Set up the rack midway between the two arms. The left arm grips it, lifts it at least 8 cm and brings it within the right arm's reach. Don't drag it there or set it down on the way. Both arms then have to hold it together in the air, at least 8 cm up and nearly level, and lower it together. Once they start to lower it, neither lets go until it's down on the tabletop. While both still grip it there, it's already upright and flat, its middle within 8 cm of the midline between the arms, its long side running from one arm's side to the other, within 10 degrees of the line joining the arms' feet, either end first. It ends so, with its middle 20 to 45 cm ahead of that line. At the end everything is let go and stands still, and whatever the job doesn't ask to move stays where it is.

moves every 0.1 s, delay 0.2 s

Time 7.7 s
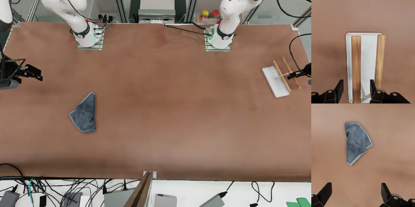C571 R364654328500600508401501488088e361595440 L720731373497599514402500479051e646602432

L499499501
L499499501
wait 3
R500500500500500500475 L499500500500500500460
R500500500500500500475 L499500500500500499460
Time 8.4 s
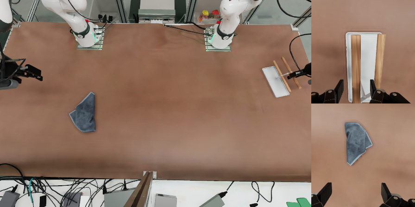C571 R364654328500600508401501488088e361595440 L719731373496599514402499479051e646602432

R500500500500500500477 L499500500500500499460
R500500500500500500494 L499500500500500499463
L499500500500500499478
L499500500500500499485
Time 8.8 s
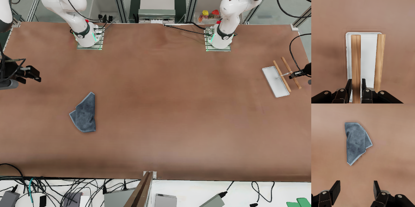C571 R364654328500600508401501488063e361595440 L719731373496599514402499479015e646602432

L500500500500500499485
L500500500500500499485
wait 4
L500492501
L500484501
L499467501
L500450501
L489430503
L478417505
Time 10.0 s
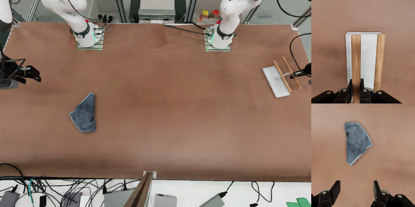C571 R364654328500600508401501488063e361595440 L719727372498599514402500480015e645601435

L455422507
L436433508
L419455510500496501490
L408474512500494501490
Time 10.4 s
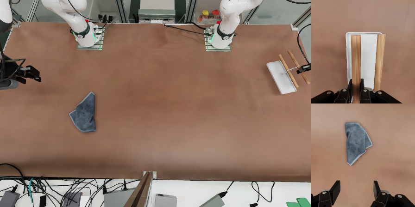C571 R364654328500600508401501488063e361595440 L711707372498599514402501480015e639596446

L405487515500491501490
L406493516500489500490
R506502503500503500500 L407494517500486500490
R512503506500506500500 L408493516500484500490
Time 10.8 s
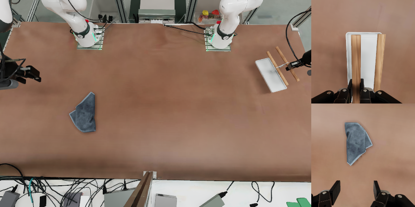C571 R364654328500600508401501488063e361595440 L683702372496599514404500472015e632592460

R525507513501513499500 L408492514499482501490
R536509520501520499500 L407492512499481501490
R550512528501527498500 L407492512498480502490
R558513535501533498500 L407492511498480502490
